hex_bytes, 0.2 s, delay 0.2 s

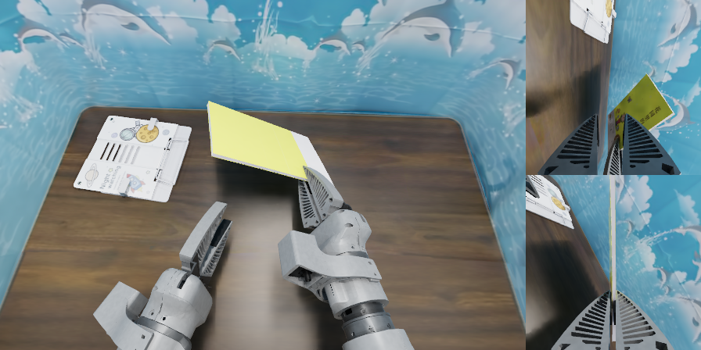R 79 437 207, -16 32 93, 48 -80 36, 5. L -76 440 123, 32 28 91, -8 -94 32, 44. Camera 563, -1 90 43, 100 1 0

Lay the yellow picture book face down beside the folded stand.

7E17CA81780C82264DFFF800800800800800800A15
